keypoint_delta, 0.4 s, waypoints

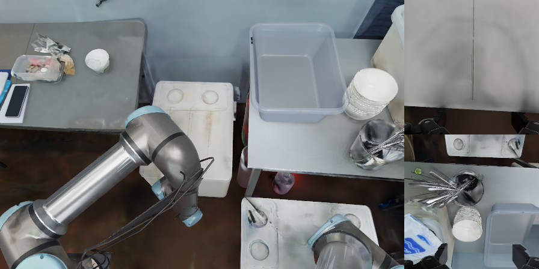R 474 510 349, 4 87 48, -100 1 5, 88. L -150 1363 457, -14 98 15, 99 15 -7, 87. Camera 1728, -4 89 46, 100 5 0

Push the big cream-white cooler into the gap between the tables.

L504496524509499503499501505
